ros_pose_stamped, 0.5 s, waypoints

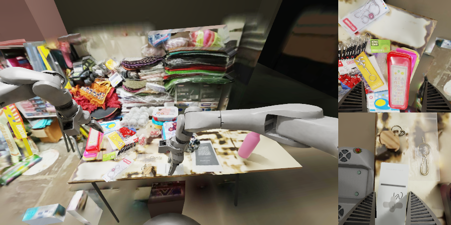R 428 19 16, -1 20 -98, 100 6 0, 65. L 524 460 179, 24 9 -97, -34 94 0, 119. Base. Camera 54 26 684, 80 0 -60, 0 -100 1
right_pose: {position: {x: 0.4283, y: 0.0194, z: 0.0164}, orientation: {x: -0.683, y: -0.723, z: -0.069, w: 0.074}}
right_gripper: {position: 0.0651}
left_pose: {position: {x: 0.5240, y: 0.4600, z: 0.1788}, orientation: {x: -0.173, y: 0.976, z: 0.022, w: 0.128}}
left_gripper: {position: 0.1190}
base: {forward: 0.0000, left: 0.0000, turn_left: 0.000}

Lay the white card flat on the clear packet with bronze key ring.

right_pose: {position: {x: 0.4343, y: 0.0225, z: 0.0211}, orientation: {x: -0.697, y: -0.709, z: -0.077, w: 0.071}}
right_gripper: {position: 0.0665}
left_pose: {position: {x: 0.5240, y: 0.4599, z: 0.1787}, orientation: {x: -0.174, y: 0.976, z: 0.022, w: 0.128}}
base: {forward: -0.0002, left: 0.0000, turn_left: 0.000}
